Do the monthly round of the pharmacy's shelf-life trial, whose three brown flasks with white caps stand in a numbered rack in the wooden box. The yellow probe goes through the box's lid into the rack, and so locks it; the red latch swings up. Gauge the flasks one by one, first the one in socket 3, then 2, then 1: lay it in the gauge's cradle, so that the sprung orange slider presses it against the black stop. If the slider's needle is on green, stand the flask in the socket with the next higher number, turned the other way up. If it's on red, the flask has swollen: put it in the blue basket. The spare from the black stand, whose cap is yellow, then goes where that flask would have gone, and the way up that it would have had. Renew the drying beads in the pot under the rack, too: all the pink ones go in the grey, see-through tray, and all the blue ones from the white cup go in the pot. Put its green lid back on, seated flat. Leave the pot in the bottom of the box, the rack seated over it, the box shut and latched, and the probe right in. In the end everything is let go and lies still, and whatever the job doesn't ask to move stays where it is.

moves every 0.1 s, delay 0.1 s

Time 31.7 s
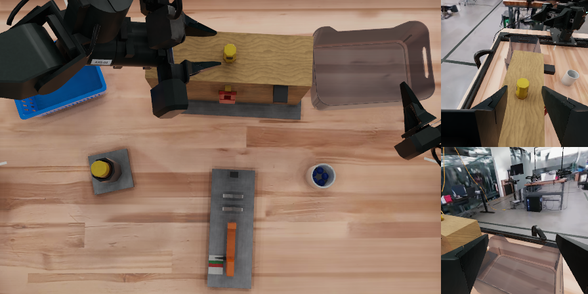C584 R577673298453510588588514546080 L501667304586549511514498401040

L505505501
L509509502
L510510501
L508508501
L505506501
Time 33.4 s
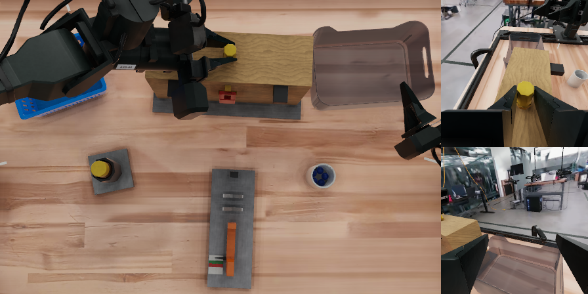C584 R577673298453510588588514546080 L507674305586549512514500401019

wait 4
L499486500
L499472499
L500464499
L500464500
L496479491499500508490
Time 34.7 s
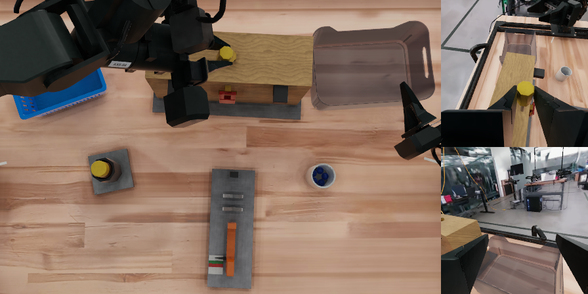C584 R577673298453510588588514546080 L504661297572569510514500401018

L484519474497500520490
L483521475497499519490
L482523475497499519490
L487517483498500513490
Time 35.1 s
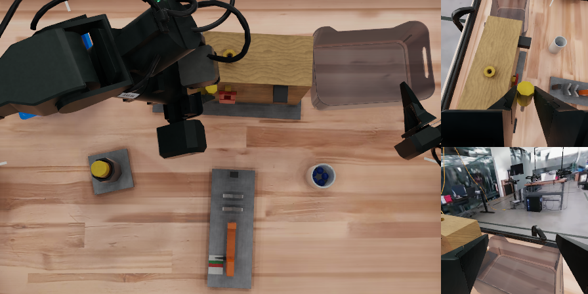C584 R577673298453510588588514546080 L497668286551586507515499401018

L486518484499500512490
L484521481498499513490
L484521480498499513490
L484522480498500513490
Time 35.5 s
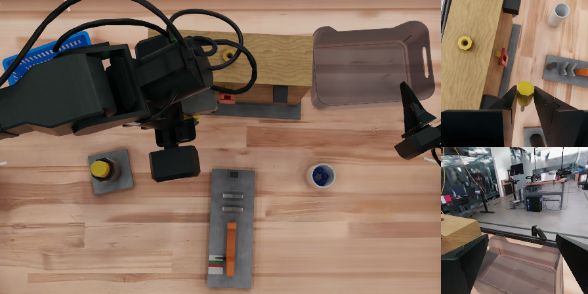C584 R577673298453510588588514546080 L491676279535594504516499401018

L483524480498500514490
L483524480498500514490
L483524480498500513490
L482524479498500513490
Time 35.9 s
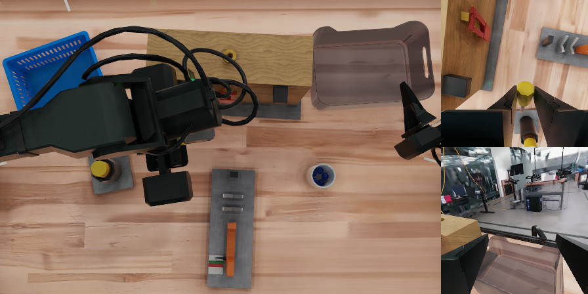C584 R577673298453510588588514546080 L485684271518598502516499401018

L481525479498499514490
L481524478498499514490
L481524478498500514490
L482524478498500514490
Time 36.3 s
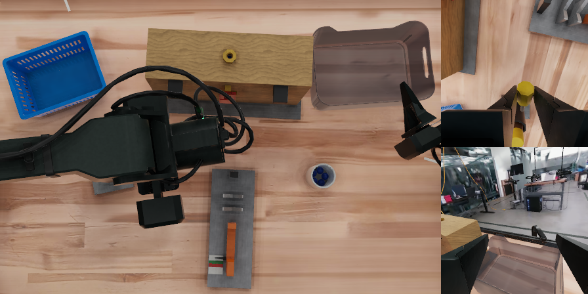C584 R577673298453510588588514546080 L477693262499600499516499401018

L481524477498500514490
L480523477498500514490
L481522477498500513490
L482519479498500513490
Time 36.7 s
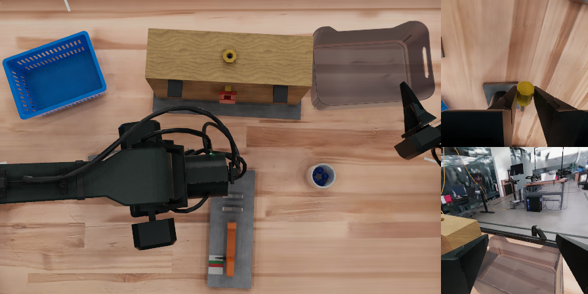C584 R577673298453510588588514546080 L470702253480598497516500401018

L484517481499500512490
L486514484499500510490
L489511486499500508490
L492508490499499506490
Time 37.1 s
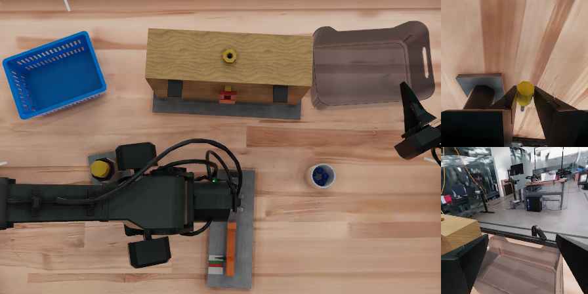C584 R577673298453510588588514546080 L465708247467594495516501401018

L496508495500500503490
L499509499
L500509500
L500507500
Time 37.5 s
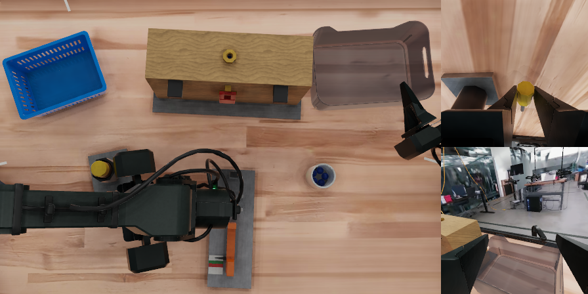C584 R577673298453510588588514546080 L464711245465593495517501401018

L500506500
L499505500
L499505500
L500506500
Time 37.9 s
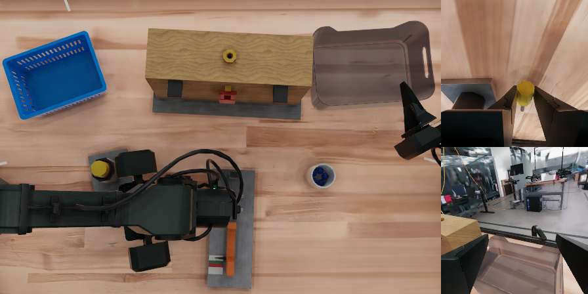C584 R577673298453510588588514546080 L463713245464593495517501401018

L500505500
L499502500500500500518
L499501500500500500518
L500500500500500500516
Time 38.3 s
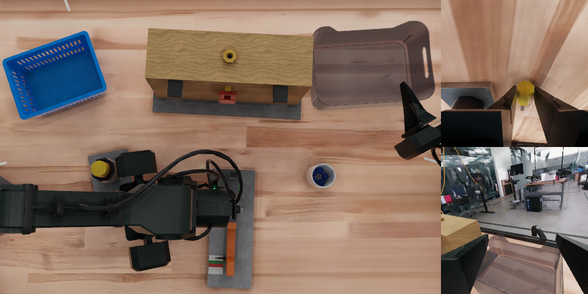C584 R577673298453510588588514546080 L463714245464593495517501401033

hold
hold
hold
hold
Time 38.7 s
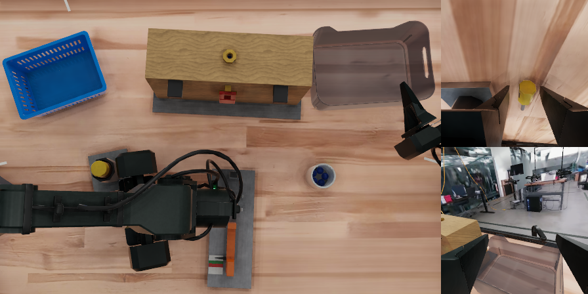C584 R577673298453510588588514546080 L463714245465593495517501401035

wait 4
L499488500
L498475500
L497474495499494496508
L496482491497488492508
L495488488496485490505
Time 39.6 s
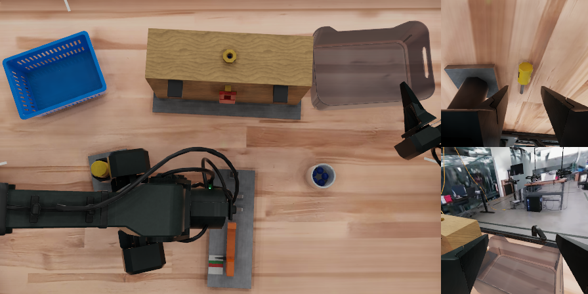C584 R577673298453510588588514546080 L462706244469595491524499403042

L495490487496485489500
L494491487497485489500
L494492486497485489500
L495494486496485489500
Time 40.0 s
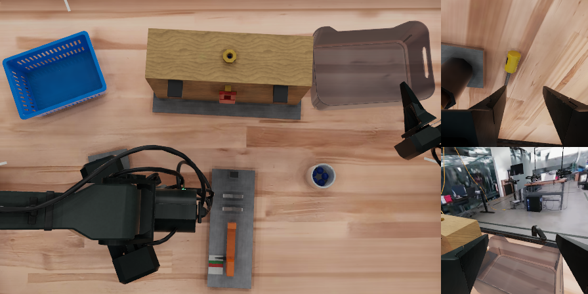C584 R577673298453510588588514546080 L460702239487598483543490410043

L495495486496485489500
L494496486496485490500
L494496485497485490500
L493496485497485489500
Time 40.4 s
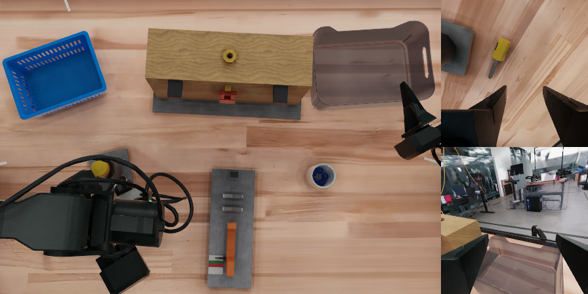C584 R577673298453510588588514546080 L458700233505597478558479421043

L494496485497485489500
L494496487496486490500
L495497489497488492500
L496497492498490493500
